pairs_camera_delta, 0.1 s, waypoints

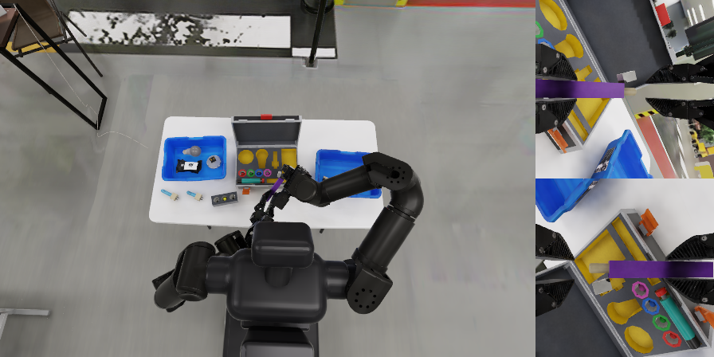R 92 -39 1164, -5 -23 97, -85 -51 -17, 21. L 19 69 1213, 36 -77 53, 84 51 17, 21. Camera 1330, 0 -32 -95

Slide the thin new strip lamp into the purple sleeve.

R: position x=+2 y=-2 z=+0 rotation rx=+0.3 ry=+0.2 rz=+0.0 grip=+1 | L: position x=+0 y=+0 z=+0 rotation rx=+0.0 ry=+0.0 rz=+0.1 grip=-13
